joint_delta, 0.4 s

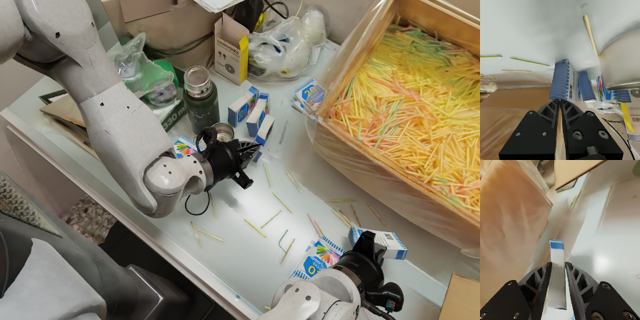R joints -124 -82 102 -116 72 4 -32, 340 -359 93, 75 -31 -59, -66 -38 -65, 22. L joints 25 -77 46 -94 95 38 -69, 399 -37 75, 86 -25 -45, 28 96 0, 0. Camera 102 -204 776, 32 23 -92, 58 -82 0

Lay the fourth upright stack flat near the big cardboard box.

R535486550618555471605478 L500500500499500500499500
